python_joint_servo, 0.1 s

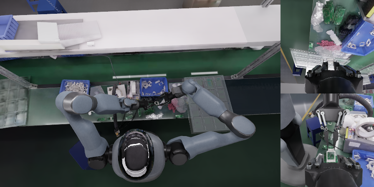R joints -111 -20 70 110 51 -3 -63, 338 -163 205, -15 63 -76, 97 23 0, 41. L joints 101 81 -61 -128 57 19 -2, 333 -135 216, 18 -75 -64, 96 26 -4, 18. Camera 66 -18 1287, 31 -1 -95, -5 -100 0
right.servo_j([-1.938, -0.342, 1.224, 1.924, 0.898, -0.050, -1.105])
right.gripper.move(0.041)
left.servo_j([1.755, 1.414, -1.070, -2.233, 0.997, 0.324, -0.039])
left.gripper.move(0.018)

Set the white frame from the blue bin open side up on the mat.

right.gripper.move(0.042)
left.servo_j([1.744, 1.428, -1.063, -2.234, 1.037, 0.330, -0.032])
left.gripper.move(0.012)
